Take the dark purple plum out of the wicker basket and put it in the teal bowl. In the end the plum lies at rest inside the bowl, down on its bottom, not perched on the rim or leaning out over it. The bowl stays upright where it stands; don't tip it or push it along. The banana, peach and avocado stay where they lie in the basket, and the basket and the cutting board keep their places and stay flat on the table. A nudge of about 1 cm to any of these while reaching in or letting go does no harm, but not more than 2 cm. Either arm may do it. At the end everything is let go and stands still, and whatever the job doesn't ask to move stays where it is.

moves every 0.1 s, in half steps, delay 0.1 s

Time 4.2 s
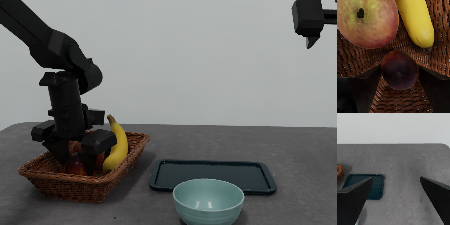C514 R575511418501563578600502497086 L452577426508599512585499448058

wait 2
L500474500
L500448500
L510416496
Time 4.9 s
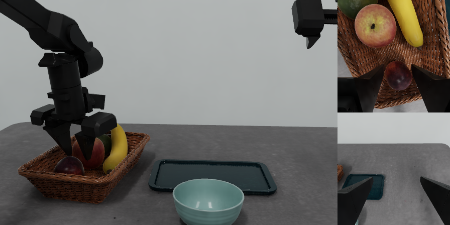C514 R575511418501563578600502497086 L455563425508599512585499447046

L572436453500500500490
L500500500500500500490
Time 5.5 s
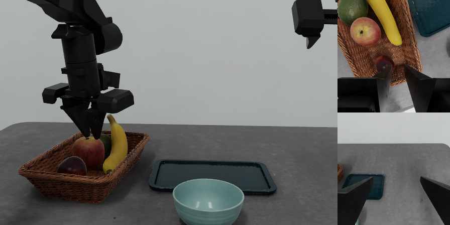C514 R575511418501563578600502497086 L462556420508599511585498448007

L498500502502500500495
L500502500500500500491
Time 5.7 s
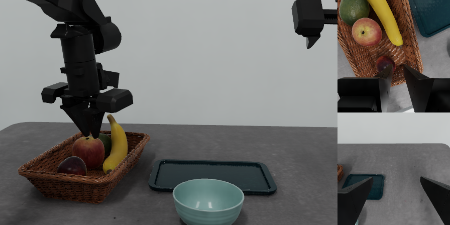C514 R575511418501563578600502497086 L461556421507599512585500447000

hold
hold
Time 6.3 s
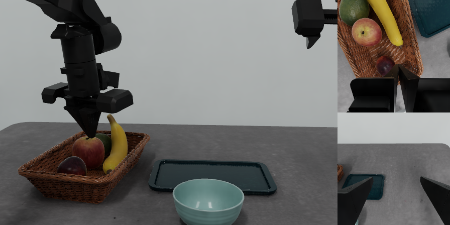C514 R575511418501563578600502497086 L461556421507599512585500447000

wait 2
L500500500500500500505
L478506497500494500540
L456508494500488500540
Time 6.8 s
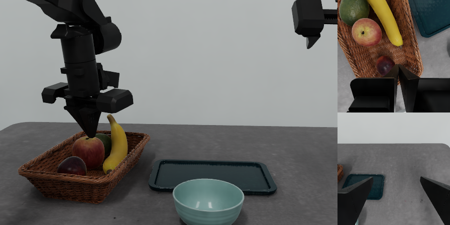C514 R575511418501563578600502497086 L460556420507599512586500448010

L448520494500484500540
L452526492500486500540
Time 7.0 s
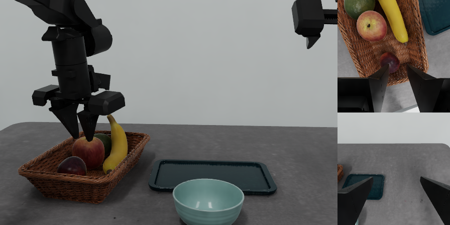C514 R575511418501563578600502497086 L454558420507599512588500453049

L472516495500492500538
L490504498500498500526
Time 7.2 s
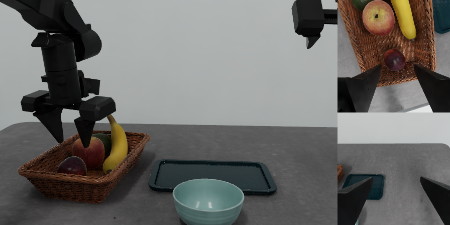C514 R575511418501563578600502497086 L451560419506599512590500457082

hold
hold
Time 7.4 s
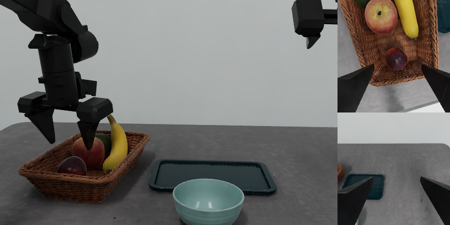C514 R575511418501563578600502497086 L451560419506599512590500457086

hold
hold
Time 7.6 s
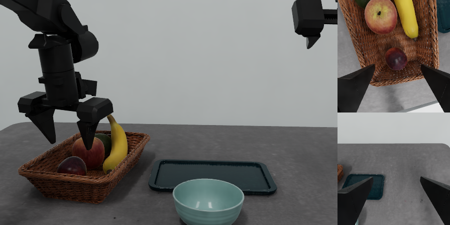C514 R575511418501563578600502497086 L451560419506599512590500457086

L498516500502500498495
L498534500500500498495
L498552498
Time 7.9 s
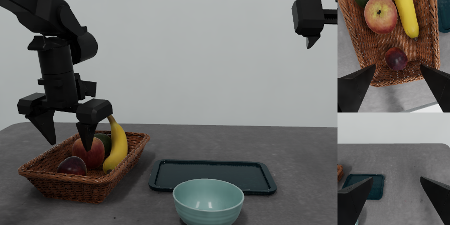C514 R575511418501563578600502497086 L451563419507599513590499457077

L498558500
L498558498
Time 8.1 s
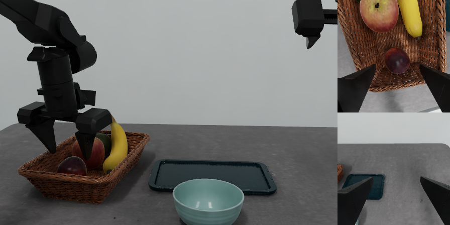C514 R575511418501563578600502497086 L451567419507599513590499457081

L500548500
L500536500
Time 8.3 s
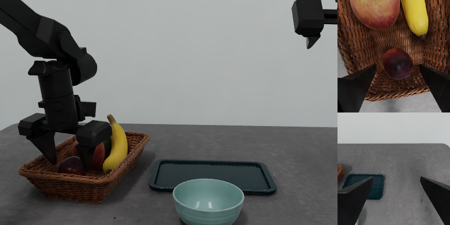C514 R575511418501563578600502497086 L450573419507599513590499457081

L500526500
L500512498500500502495
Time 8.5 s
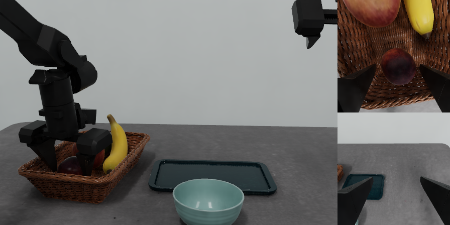C514 R575511418501563578600502497086 L450576419507599513590499457081

L500506498500500502495
L498502500500500500490
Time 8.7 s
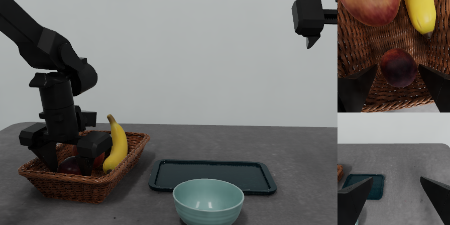C514 R575511418501563578600502497086 L451576418507599513590499456073

L500500500500500500490
L500502498500500500490
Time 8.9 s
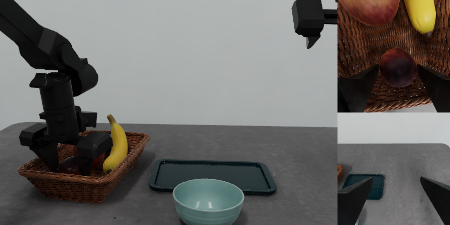C514 R575511418501563578600502497086 L450576418507599513590499457062

L500502500500500500490
L500502500500500500495
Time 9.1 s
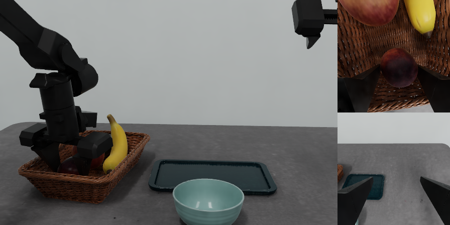C514 R575511418501563578600502497086 L451576418507599513590499456061

L500500500500500500490
L500500498498500500495
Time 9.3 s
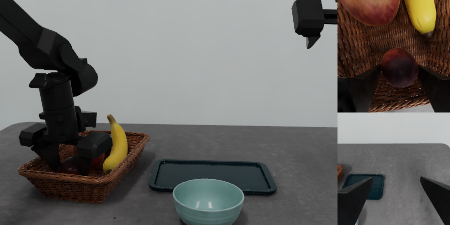C514 R575511418501563578600502497086 L451576418507599513590499456060

L500500500500500500495
L500500500500500500495
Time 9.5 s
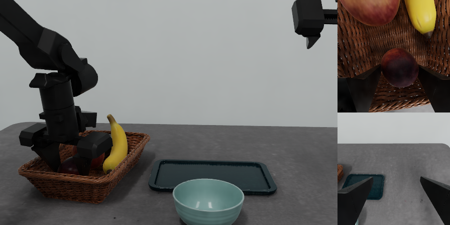C514 R575511418501563578600502497086 L450576418507599512590499456060

L500502500500500500505
hold
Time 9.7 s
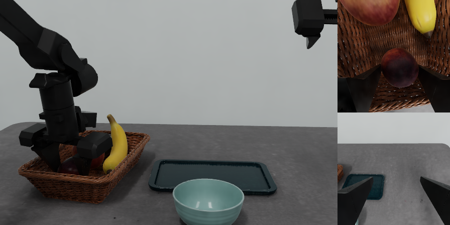C514 R575511418501563578600502497086 L450576418507599513590499456060

hold
L500474500
L500450500
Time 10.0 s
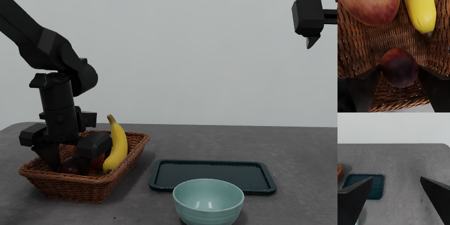C514 R575511418501563578600502497086 L451575419507599513590499456060

L510418498
L520402491
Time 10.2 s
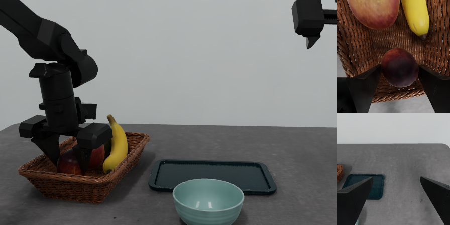C514 R575511418501563578600502497086 L451568418507599512590499456060

L549412478
L573434465
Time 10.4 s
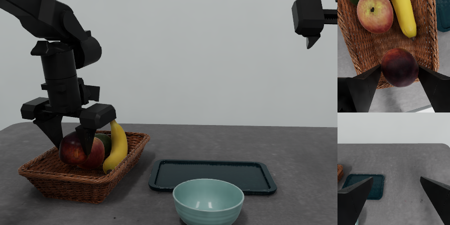C514 R575511418501563578600502497086 L455558417507599513590499456060

L590468454
L596488452
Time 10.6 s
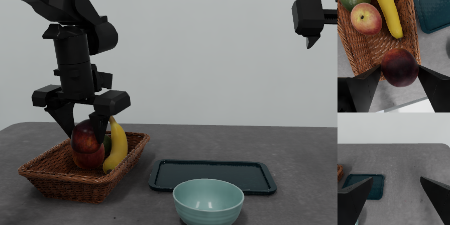C514 R575511418501563578600502497086 L464554412507599513590500456060

L598500452
L600500452
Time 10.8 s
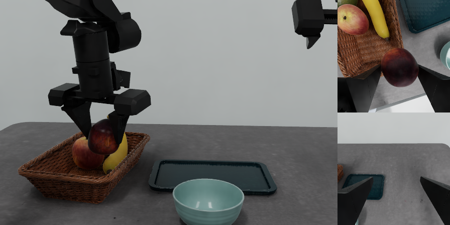C514 R575511418501563578600502497086 L474554407506599513590500456060

L600502450
L600504452
